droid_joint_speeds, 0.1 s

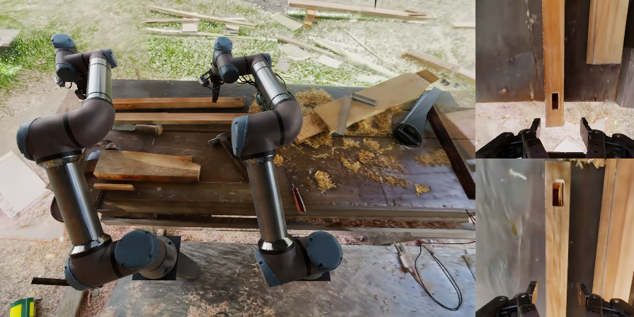R joints 104 -32 42 -102 -79 -75, 781 106 71, -1 21 -98, -100 -2 1, 58. L joints 109 -33 40 -100 -79 -71, 751 746 94, -1 20 -98, -100 -2 1, 58. Camera -109 -12 970, 50 -1 -87, 0 -100 1

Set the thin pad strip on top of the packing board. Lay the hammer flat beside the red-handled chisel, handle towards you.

[0.01, -0.40, 0.60, -0.29, -0.02, 0.42, 0.28, -0.01, -0.72, 1.25, -0.47, -0.08, 0.01, 0.56]
